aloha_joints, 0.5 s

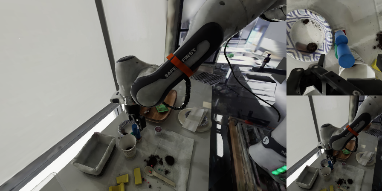R joints 11 25 7 -109 -5 134 -49, 596 195 155, -1 0 -100, -94 35 1, 88. Camera 362 467 579, 45 -70 -56, -86 -51 -6
[0.199, 0.428, 0.125, -1.905, -0.083, 2.333, -0.850, 1.00]

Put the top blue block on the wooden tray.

[0.203, 0.464, 0.123, -1.873, -0.090, 2.339, -0.847, 1.00]
